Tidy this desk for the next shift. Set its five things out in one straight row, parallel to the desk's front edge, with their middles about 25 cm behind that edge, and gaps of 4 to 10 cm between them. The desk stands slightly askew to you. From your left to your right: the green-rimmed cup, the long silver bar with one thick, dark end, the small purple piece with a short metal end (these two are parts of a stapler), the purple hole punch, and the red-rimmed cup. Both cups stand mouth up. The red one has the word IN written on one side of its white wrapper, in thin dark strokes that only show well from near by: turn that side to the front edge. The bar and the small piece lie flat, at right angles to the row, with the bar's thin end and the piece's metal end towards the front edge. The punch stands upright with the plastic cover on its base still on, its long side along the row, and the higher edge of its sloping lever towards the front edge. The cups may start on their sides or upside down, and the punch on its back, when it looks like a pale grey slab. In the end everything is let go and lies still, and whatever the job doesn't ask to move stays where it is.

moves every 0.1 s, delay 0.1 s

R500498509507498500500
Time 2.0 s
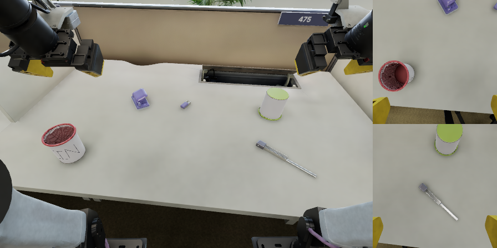C544 R575552344501587549600498502095 L439552343501588547600500499095

R501496518514495500500
R504505531520493499500
R508511542525492499500
R513529553523492500500
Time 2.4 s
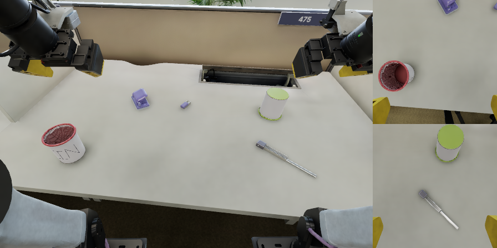C544 R576558349499583556600498505095 L439552343501588547600500499095

R516540562521492500500
R516540563522493500500
R515536560524493500500
R515529556526493500500
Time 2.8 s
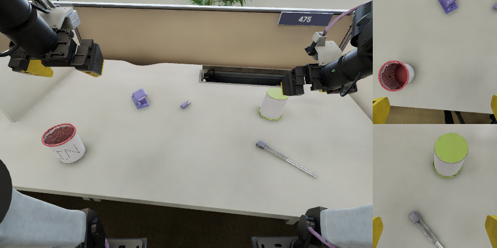C544 R580579362494577564600501508095 L439552343501588547600500499095

R516524555527494499500
R515524553526493499500
R513527550524493499500
R512524541520494499500
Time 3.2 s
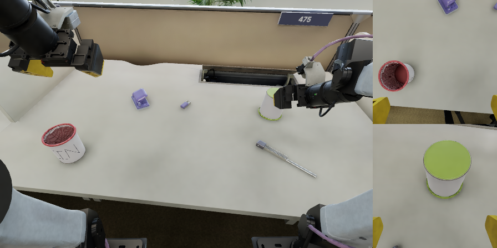C544 R583593373490567573599502511095 L439552343501588547600500499095

R510522533517495499500
R507505523514496498500
R504494516512497498500
R502486511510497498500
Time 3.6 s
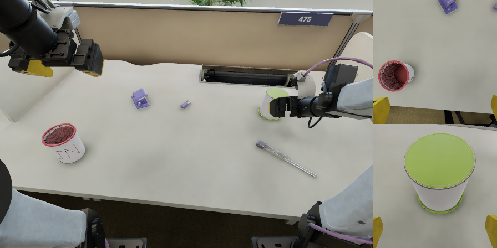C544 R586604380488561578599503513095 L439552343501588547600500499095

R501489508508497499500
R500493505505498500500
R500495503504498500500
R500498502502498500500
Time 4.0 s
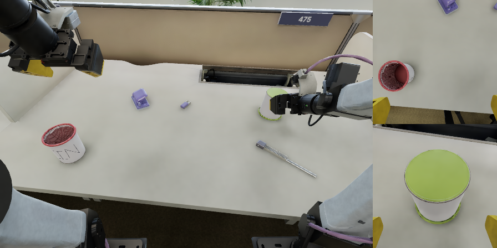C544 R586601383487556582599501515095 L439552343501588547600500499095

hold
hold
hold
hold
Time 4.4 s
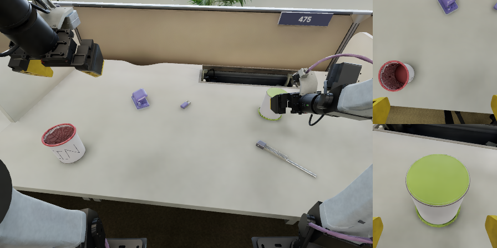C544 R586600383486555583599501516095 L439552343501588547600500499095

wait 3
R502496508502502499500
R505491517505503497500
R506494525506503497500
R507495532508504497500
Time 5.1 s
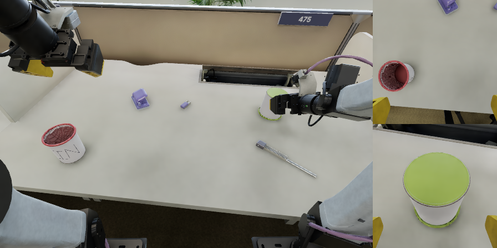C544 R587602384487555583599500516095 L439552343501588547600500499095

R503499536507503498500
R499503536506503499500
R497503535505501499500
R496501533504501499500
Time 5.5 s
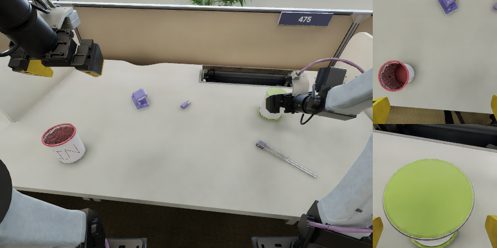C544 R586608393487553584599499516095 L439552343501588547600500499095

R497502526503501499500
R497504519502501500500
R498503512
R500500509501502500500
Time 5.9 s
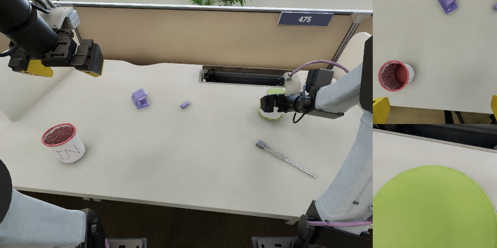C544 R585612398486553584599499517095 L439552343501588547600500499095

R500494509
R500491509
R500491509
R500492509
R500492509502502500495
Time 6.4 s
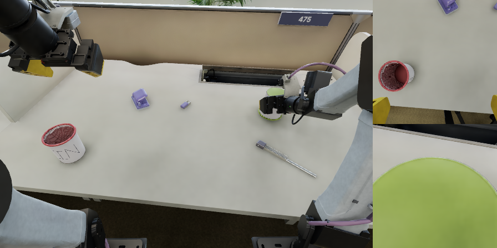C544 R585613398486554583599499517095 L439552343501588547600500499095

R500493507502501500495
R500496504501501500490
R501500501500501500490
R501501500499500500490
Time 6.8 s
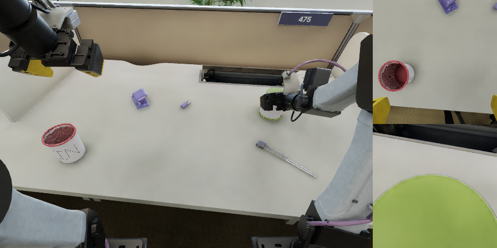C544 R585611400487552585599499516086 L439552343501588547600500499095

R500501500500500500490
R500501499500500500495
R500501499500500500495
R499490497499500500495
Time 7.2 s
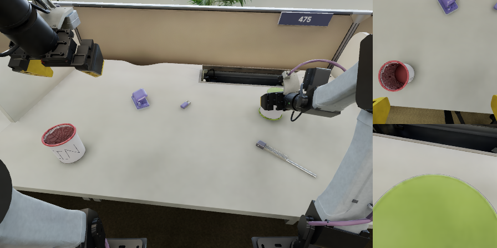C544 R585611400488552585599499515083 L439552343501588547600500499095

R499479496499500500505
R499472496
R499466497
R499466500
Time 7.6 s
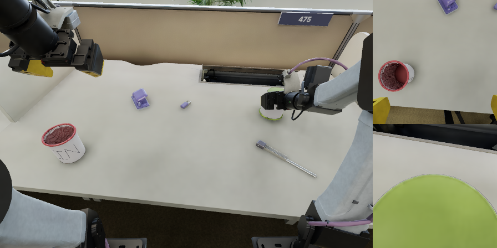C544 R585609399488554583599500515083 L439552343501588547600500499095

R500471502503499499500
R499479500
R499483499
R499483499
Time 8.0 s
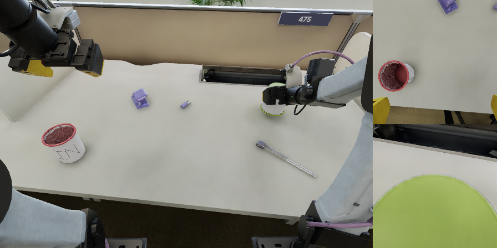C544 R585606400488555583599500515083 L439552343501588547600500499095

R499482500503499499500
R499481500504499499500
R499481501504499499500
R500481501504499499500
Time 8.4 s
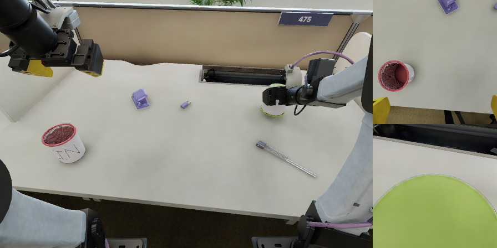C544 R585605400488555583599500515083 L439552343501588547600500499095

R500486501503499499500
R499494501
hold
R499503499
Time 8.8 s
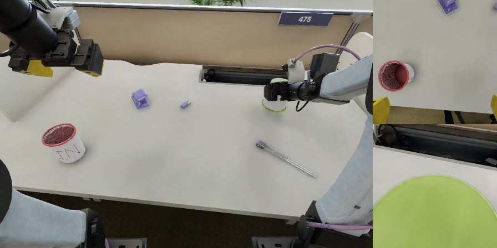C544 R585600400488552585599498515083 L439552343501588547600500499095

R499503499
R499503499
R500503499
R500503499
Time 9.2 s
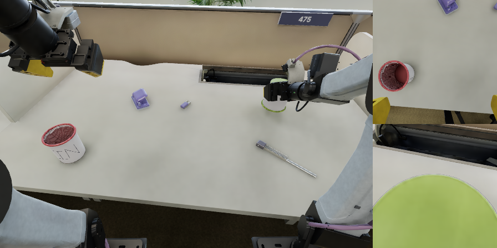C544 R585600400487552584599499516083 L439552343501588547600500499095

R500503499
R500503500
R500502500
R500502499
R500503499
R500502500
R500502500
R500502500
R500502500
R500502499
R496510496493502506500 L507496507506498493460
R492518492486503512500 L514492513512495486460
R477523489477505521500 L526492524517492476463
R464523489470506528500 L535491533521489469483
